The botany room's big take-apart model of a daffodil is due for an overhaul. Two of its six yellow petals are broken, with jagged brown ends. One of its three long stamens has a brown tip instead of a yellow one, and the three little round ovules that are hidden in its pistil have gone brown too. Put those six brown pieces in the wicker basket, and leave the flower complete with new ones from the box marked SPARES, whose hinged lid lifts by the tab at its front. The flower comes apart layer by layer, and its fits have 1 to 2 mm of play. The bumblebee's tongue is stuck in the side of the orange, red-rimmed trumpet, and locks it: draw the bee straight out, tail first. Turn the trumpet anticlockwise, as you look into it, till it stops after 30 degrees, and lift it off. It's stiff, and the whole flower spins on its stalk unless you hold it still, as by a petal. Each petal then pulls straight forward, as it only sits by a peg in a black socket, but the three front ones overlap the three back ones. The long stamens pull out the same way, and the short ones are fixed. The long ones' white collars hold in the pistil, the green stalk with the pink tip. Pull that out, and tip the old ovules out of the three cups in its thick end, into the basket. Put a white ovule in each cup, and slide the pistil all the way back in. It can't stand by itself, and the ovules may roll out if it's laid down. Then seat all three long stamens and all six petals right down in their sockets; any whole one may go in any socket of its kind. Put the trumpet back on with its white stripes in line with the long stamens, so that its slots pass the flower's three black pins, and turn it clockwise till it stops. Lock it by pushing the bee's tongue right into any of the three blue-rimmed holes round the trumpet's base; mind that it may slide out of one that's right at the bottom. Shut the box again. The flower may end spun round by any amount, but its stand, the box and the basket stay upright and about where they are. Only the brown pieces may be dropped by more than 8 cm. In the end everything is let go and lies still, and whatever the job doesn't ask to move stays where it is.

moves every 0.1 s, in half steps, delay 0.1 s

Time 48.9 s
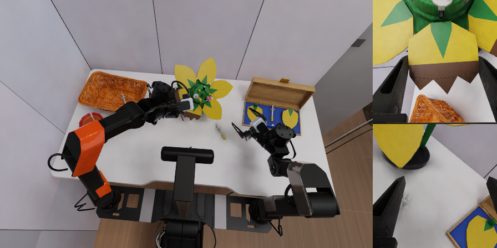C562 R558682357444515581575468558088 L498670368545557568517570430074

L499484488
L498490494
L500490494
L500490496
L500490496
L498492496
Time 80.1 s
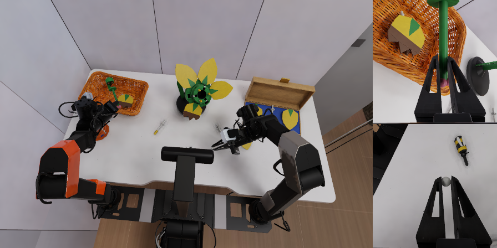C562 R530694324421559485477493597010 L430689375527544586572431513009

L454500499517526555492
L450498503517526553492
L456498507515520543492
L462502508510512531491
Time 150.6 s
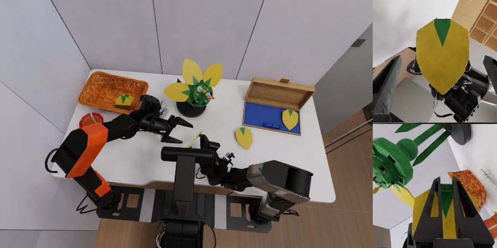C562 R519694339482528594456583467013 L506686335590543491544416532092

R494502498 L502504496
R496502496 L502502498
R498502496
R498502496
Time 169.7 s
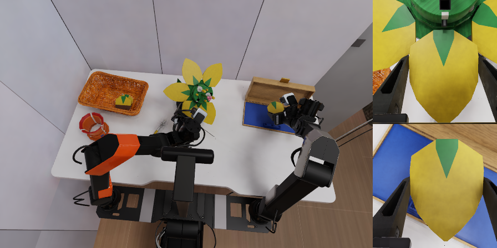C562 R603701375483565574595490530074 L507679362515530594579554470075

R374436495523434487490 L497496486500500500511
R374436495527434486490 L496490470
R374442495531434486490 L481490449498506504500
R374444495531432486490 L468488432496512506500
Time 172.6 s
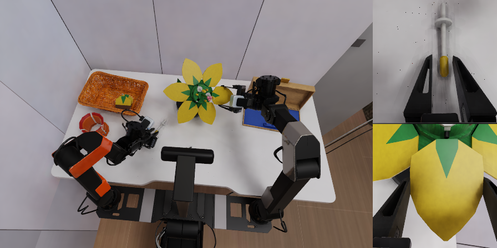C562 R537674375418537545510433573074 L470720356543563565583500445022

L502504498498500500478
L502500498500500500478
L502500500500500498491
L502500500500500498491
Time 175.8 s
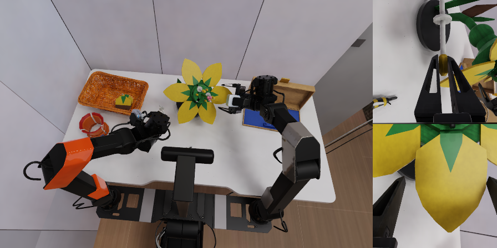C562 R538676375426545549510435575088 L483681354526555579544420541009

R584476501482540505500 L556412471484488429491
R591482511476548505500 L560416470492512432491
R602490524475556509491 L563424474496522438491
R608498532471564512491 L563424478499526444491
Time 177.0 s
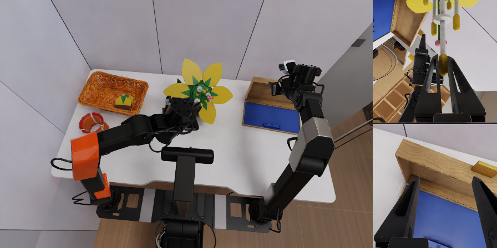C562 R601673394499561579599491508056 L517648347553542574468429563009

R564516530499542512500 L524542529496490506491
R541512520500526508500 L510544529498496506491
R519510509498512504500 L499532520
R508502504 L499512510
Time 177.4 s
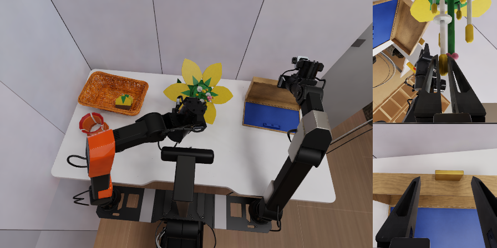C562 R612675399515561578598500481054 L521653351548545575466430563009

L500504502
L500504502
hold
hold
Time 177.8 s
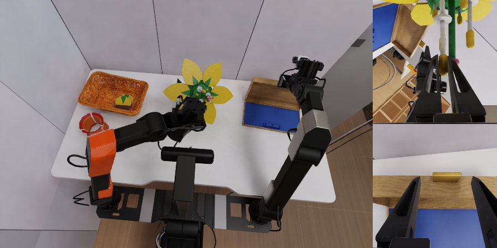C562 R613676400516562577598500480054 L520654352547546575467430563009

hold
R502510504
R505520510 L500502502
R505534516 L498506506
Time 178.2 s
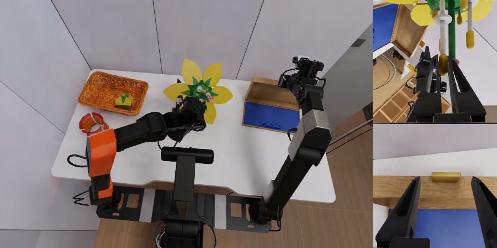C562 R613676400516561577598500480054 L520655352547546575467430563009

R505542520 L498508508
R503536520 L495512510
R503526520 L495512512
R501514514 L493510512
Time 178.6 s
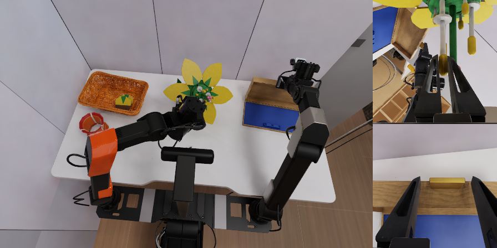C562 R614682404516562577598500480054 L520656353547546575467430563009

R498506508 L495510512
R498500504502498500472 L498508506
R498498502502498500472
R498498500502500500484
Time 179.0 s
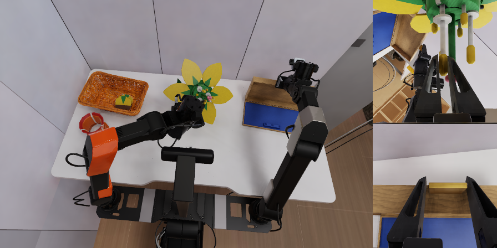C562 R614683405516562577598500480039 L519658355547546575467430563009

R498498500500500500491
R498498500500500500491
R498500502500500500490
R495494482
R492490464502498500490
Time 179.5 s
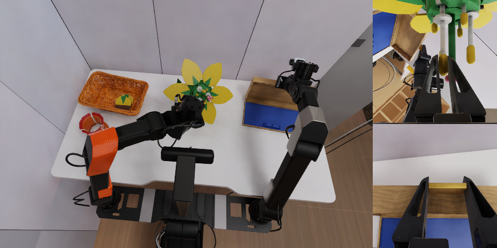C562 R614683405516562577598500480036 L519658355547546575467430563009

R488492437502498500504
R483494413
R480502401498500498490
R480508401500500498490
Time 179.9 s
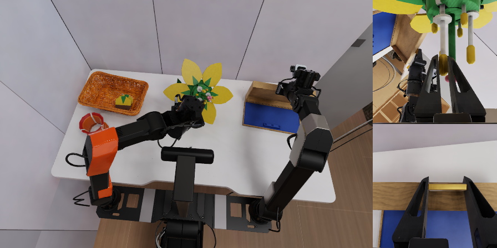C562 R612682394516559579598500480036 L519658355547546575467430563009

R480518405502500498504
R480530405
R481542409498498498490
R483546417
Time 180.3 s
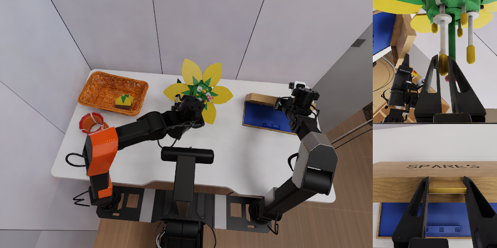C562 R609687378517558580598501479036 L519658355547546575467430563009

R484560423500498498490
R486570427498498498504
R486582435
R489588445496500500490
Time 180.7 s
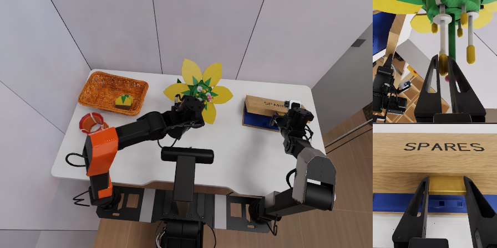C562 R606697366517555582598500480036 L519658355547546575467430563009

R492586458
R494592464492500500504
R494582472490500501500
R497570480490500503490
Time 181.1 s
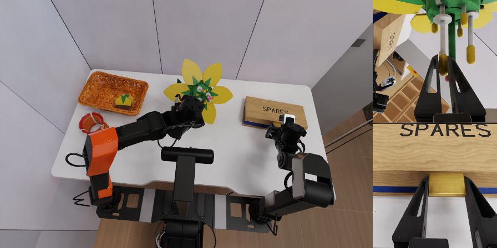C562 R605709359517552584598500480036 L519658355547546575467430563009

R500538492494500500490
R500524494492500500504
R500514498494500500526
R500512498496500500526
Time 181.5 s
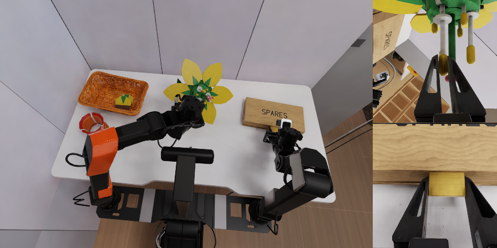C562 R605715358517554582598500480041 L519658355547546575467430563009

R500506498498500500516
hold
hold
hold
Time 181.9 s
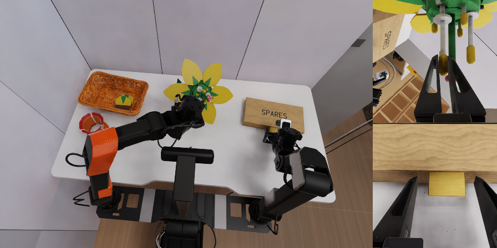C562 R605716358517555582598500480061 L519658355547546575467430563009

hold
R497490488
R495480474
R491454452
R488434437506498498500
R491434446510500497500
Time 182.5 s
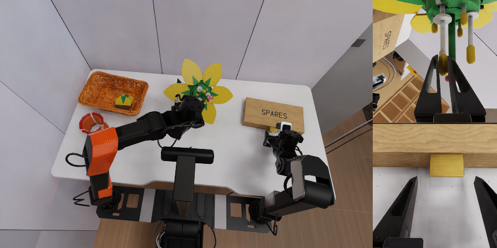C562 R603714350516559579598500480061 L519658355547546575467430563009

R494440462512500497500
R497462482508500500500
R500478496
R500488502
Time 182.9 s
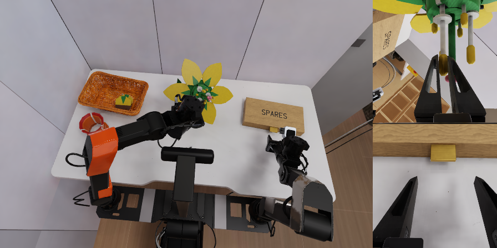C562 R602706344517556581598499480061 L519658355547546575467430563009

R500494500
hold
hold
hold
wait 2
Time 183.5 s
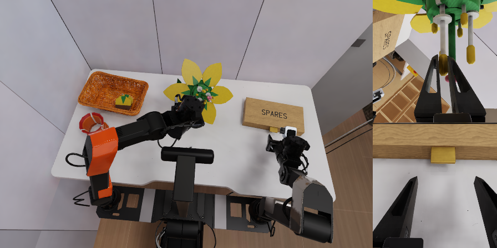C562 R602705344517556581598500480061 L519658355547546575467430563009

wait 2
R488498509500490498500 L496504506502502500491
R477494517500482496500 L495510510
R454482535502460494509 L493512512
R433472550503442490509 L495510512
R423464559509434487510 L496506508
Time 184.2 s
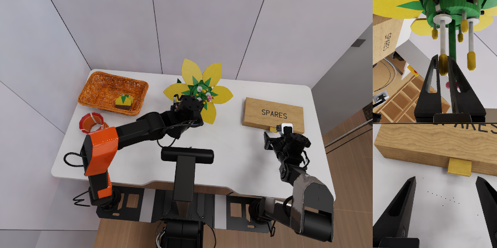C562 R597703347506554584600497495065 L519660357548545575467429563009

R415464559511430487506 L498502504
R415466557513430489509 L498500502500500498514
R415464557516430491507 L498500502500500498512
R419466555522432491509 L491492488500500498509
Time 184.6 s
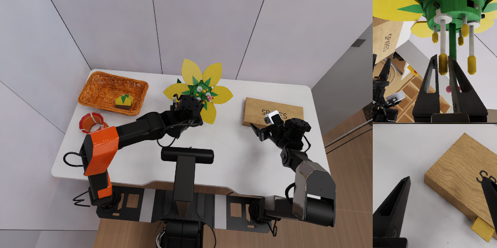C562 R579692359464545581586483548078 L519661357548545575467430563016

R419468553525432491506 L485482475
R419470547530434492506 L462486468498496504507
R420470545532436494500 L446496467496492508507
R422474541538438494500 L417518479497488520516
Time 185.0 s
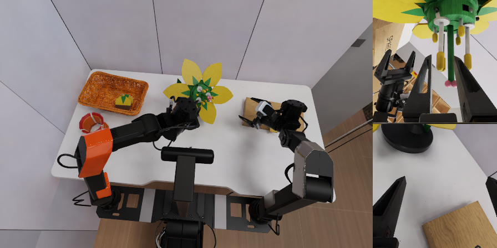C562 R562682368430532564553463576087 L514660354545547576467429563025

R424476538542440496500 L393534486496484528513
R430484530536446502500 L377542489502488538521
R433488524530450504500 L373542491511496543515
R449498517520462505500 L371544489515508557521
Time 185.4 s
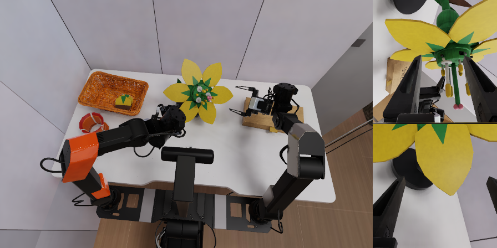C562 R548674373409518538520438576088 L494669351527556579481423561049

R461504512508474506500 L369542490516516567515
R478510507502488502500 L369542490512520573521
R490510503 L371542489508520576515
R496508500 L371542489504512572521
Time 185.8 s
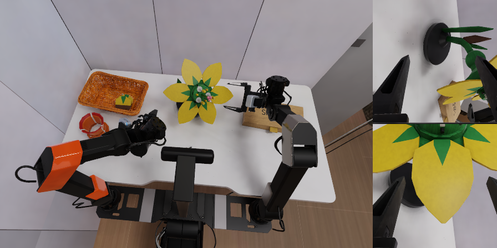C562 R542673375404513525510433573088 L469680349507557582533421552077

R496506500 L369544490502504566515
R496504500 L369546490498496562509
R496504500 L369546490495488558500
R496504500 L371546489489482559500
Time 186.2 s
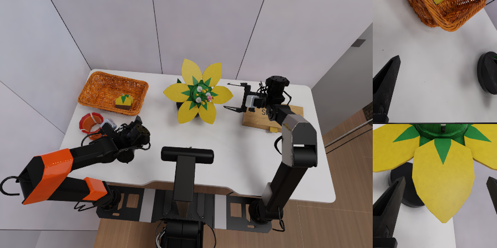C562 R542673375404514525510433573088 L444689347482555581569448551096

R496502500 L371548485483478561500
L385542487479476555500
L399538486477476549500
L429528492482482535500
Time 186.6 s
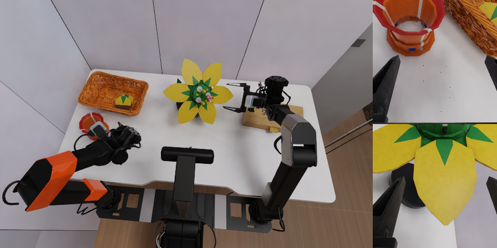C562 R542674374404514525509433574088 L421697345450550571575485564096

L454522493487486521500
L478510497495492510500
L492504500
hold
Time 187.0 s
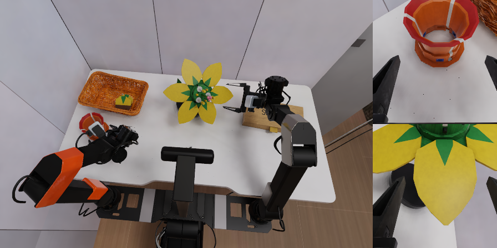C562 R542674374404514525509433574088 L413700344438547563571500570096

hold
hold
R488502503 L490510509
R476504507 L483520517
R468508508 L468534528
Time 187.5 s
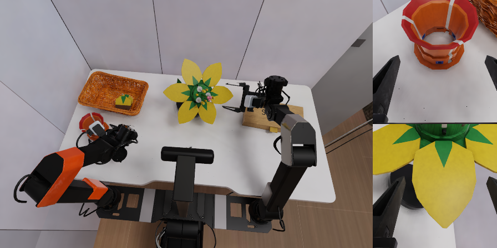C562 R541673375404513525509433573088 L412701345438547563572501570096

R468510508 L456542539
R480508503 L450542537
R494504500 L452540533498494500500
R502502502498502500472 L461534526
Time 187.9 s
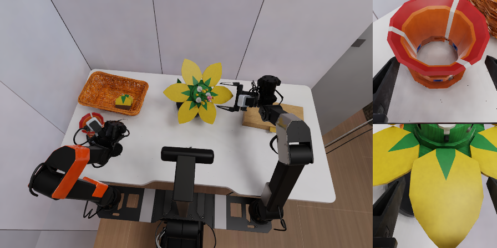C562 R535674376404513524509432573088 L405707353439546564572499569096

R502500502498502500472 L467530522
R502500502498500500484 L483520511
R502500502500500500487 L492512500
R502502502500500500487 L498504500498500498464
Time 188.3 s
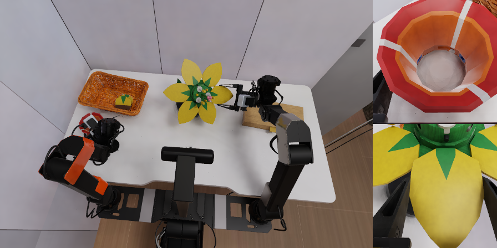C562 R535674376404513524509433574074 L400712356438547563571500570096

R502502500500500500487 L500500500500500498464
L500500500500500500478
L500500500500500500482
L502500502500500500482
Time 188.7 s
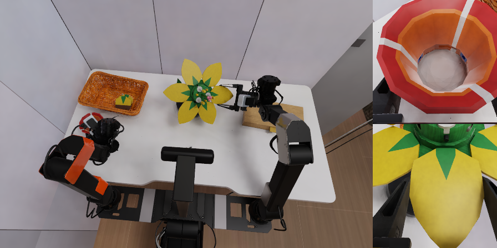C562 R535674376404513524509433574074 L400712356438547562571500570078

L502498502500500500482
L500480500
L498458500
L500442500
L500434504508500498490
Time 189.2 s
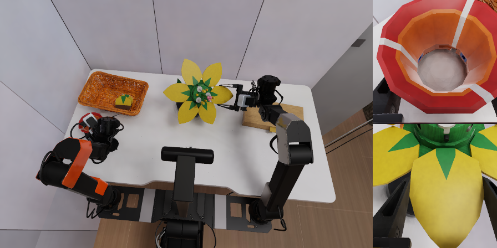C562 R535674376404513524509433574074 L400711356438550560571504570078

L500454504508500498490
L500476502506500500490
L500492500
L500496502
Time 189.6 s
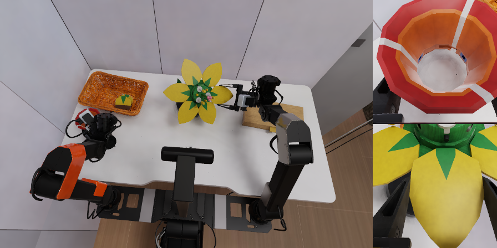C562 R535674376404513524509433574074 L400703356438548562571501570078

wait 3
L512492497500508502490
L524486495498514506490
L551470487495530510490
L575458480493544516490
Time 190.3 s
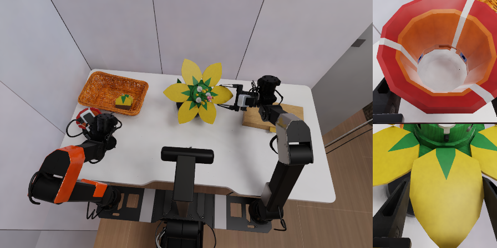C562 R535674376404513524509433573074 L402701356440547564574503567078

L599438478501558516490
L615428477505564514490
L619424479511564509490
L621424481512564507490
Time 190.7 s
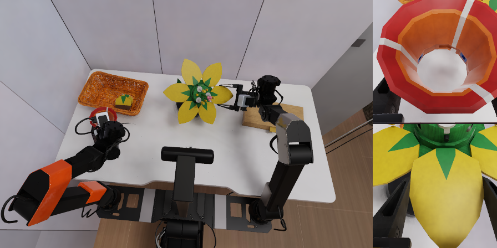C562 R535674376404513524509433573074 L422691352463544582593519532078

L621426481516560503490
L621428481520556499490
L621430483520552493490
L623432483519550489490
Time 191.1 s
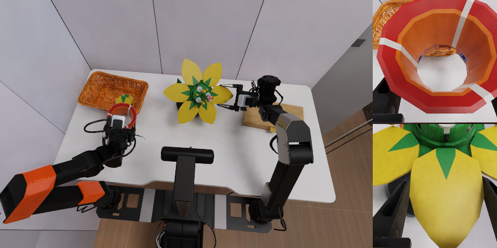C562 R535674376404513524509433573074 L442679349492535593598522500078

L623434483519546487490
L621438483517542487490
L621440485517538485490
L623440487519536481490
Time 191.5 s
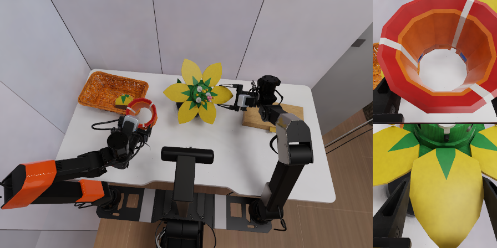C562 R535674376404513524509433573074 L467663346528518594594515469078

L618448489521534481490
L612456492521532483490
L606464494523530487490
L604468496529532490490
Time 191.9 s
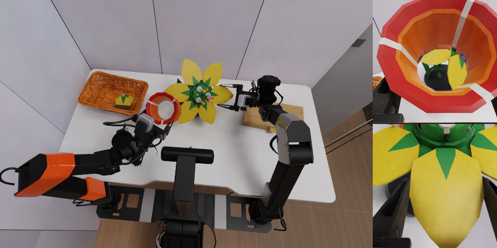C562 R535674376404513524509433573074 L488649343551497586586509450078

L608476500539534508490
L611484506547534521490
L603500516544528538490
L596514525541522552490
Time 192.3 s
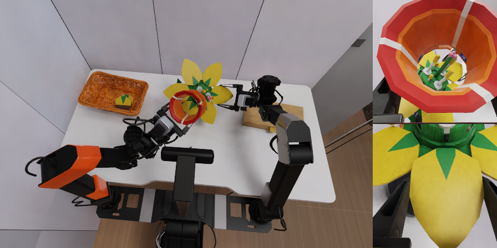C562 R535674376404513524509433573074 L508641341572478566569532435078

L576518526529512554490
L558518525521504551490
L544514526501490544490
L534516528486474541490
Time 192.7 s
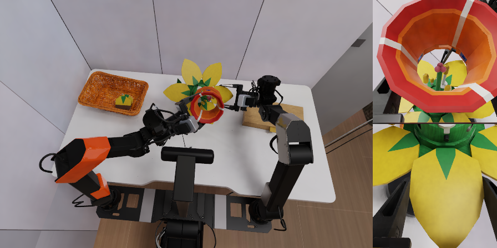C562 R535674376404513524509433573074 L522644346581496558546566441078

L526518527484474531490
L523526525483478525490
L514536529487484515490
L509538525494494508490
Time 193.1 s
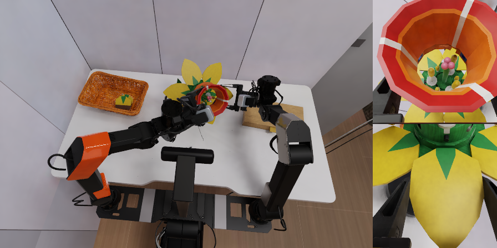C562 R535674376404513524509433573074 L524646352569516571543569442078

L503528518
L501514510
L502506504
L502504502
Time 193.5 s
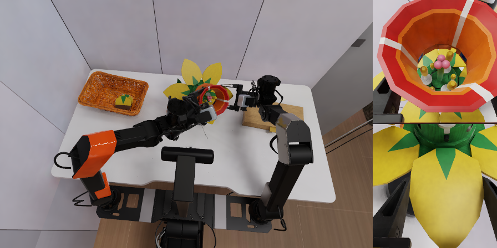C562 R535675376404513524509433573074 L525650354566521572542569441078

L502504502
L502504502
hold
hold
L498500500
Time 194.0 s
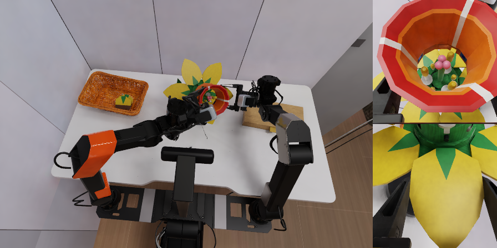C562 R535675376404513524509433573074 L525650354566521572542569441078

L496500500500502500490
L494508508
L493518516
L487524525
L486528531
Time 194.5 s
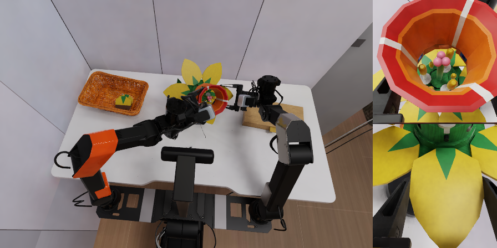C562 R535675376404513524509433573074 L524653356567521571542569441078

L486530533
L486530533
L490530527
L491524525
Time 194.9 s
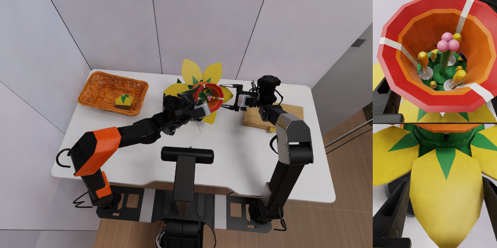C562 R535675376404513524509433573074 L522657361567520571542569441078

L493518518
L495516516
L497510510
L496506506
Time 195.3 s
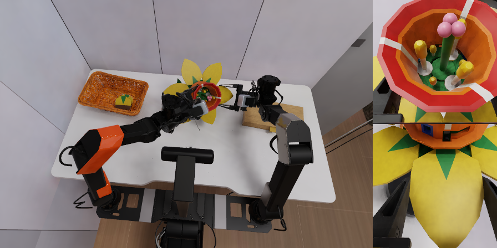C562 R535675376404513524509433573074 L521661365567520571542569441078

hold
hold
hold
L500502502
